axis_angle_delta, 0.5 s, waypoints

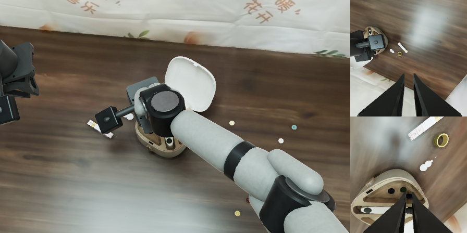R 506 135 50, 15 8 -99, 85 50 17, 9. L 449 334 232, 1 -29 -96, -28 92 -28, 14. Camera 21 21 1118, 42 5 -91, 12 -99 0

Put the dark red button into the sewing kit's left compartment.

right position: -0.3 -0.5 1.1; rotation: 0.54 -0.38 0.75 0.6; gripper: 2.4
left position: 0.0 0.0 0.0; rotation: -0.01 -0.59 0.81 0.5; gripper: 1.5
